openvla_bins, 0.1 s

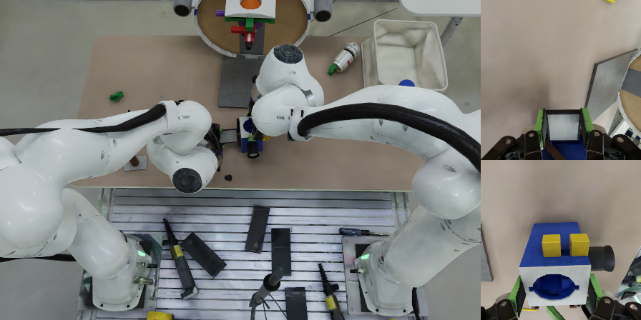R 35 -99 1221, -20 43 88, 9 90 -42, 72. L -64 -69 1252, 17 -34 92, -8 -94 -33, 43. Camera 1165, -1 -42 -91

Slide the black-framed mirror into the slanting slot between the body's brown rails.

128 128 128 128 128 128 93 128 128 128 128 128 128 8
